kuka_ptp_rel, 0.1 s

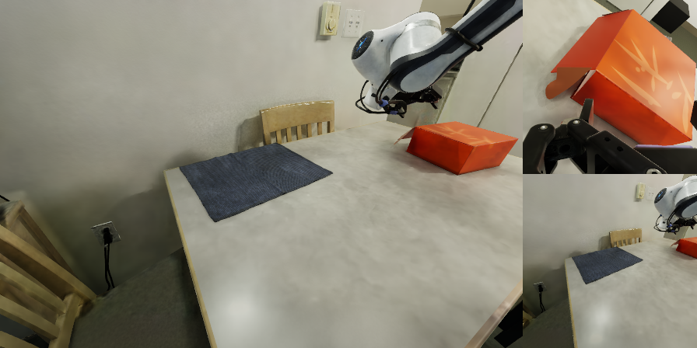R joints 9 38 -8 -94 -51 105 -88, 624 -170 181, -17 -82 -54, -85 -15 50, 88. Camera 263 633 363, 75 -41 -52, -49 -87 -1

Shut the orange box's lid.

END
